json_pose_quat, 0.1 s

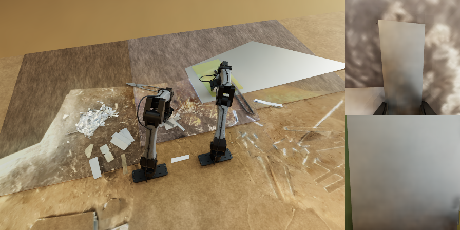R 522 -420 25, 24 -3 -97, -12 -99 0, 90. L 339 34 15, -5 7 -100, 62 -78 -9, 23. Camera -450 184 1130, 58 -15 -80, -24 -97 0
{"right": {"position": [0.522, -0.420, 0.025], "rotation": [0.007, 0.990, -0.062, 0.123], "gripper": 0.090}, "left": {"position": [0.339, 0.034, 0.015], "rotation": [0.043, -0.942, -0.332, 0.013], "gripper": 0.023}}

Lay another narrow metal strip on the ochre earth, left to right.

{"right": {"position": [0.519, -0.420, 0.036], "rotation": [0.008, 0.990, -0.063, 0.123], "gripper": 0.089}, "left": {"gripper": 0.018}}
